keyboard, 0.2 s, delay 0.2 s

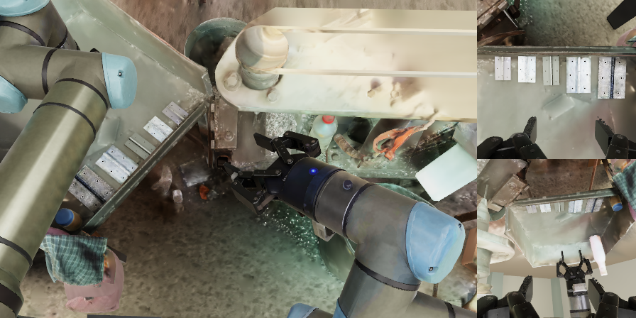R 2 613 242, -67 50 55, -68 -11 -72, 66. L -325 786 435, 0 100 -1, -64 -1 -77, 70. Camera 990, -1 93 36, 100 1 0

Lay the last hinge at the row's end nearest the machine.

R> x1 L> x1
